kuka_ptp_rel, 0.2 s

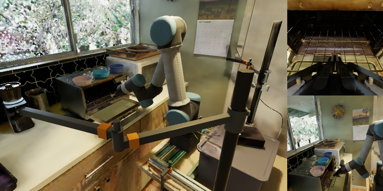R joints -168 -76 147 -216 -93 2, 454 219 151, 81 12 -58, 14 -99 0, 3. Camera -422 823 642, 63 -65 -42, -72 -69 0

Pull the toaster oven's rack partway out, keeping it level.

PTP_REL {A1 0.04, A2 -0.06, A3 0.11, A4 -0.04, A5 -0.04, A6 0.03}
GRIP(0.2)
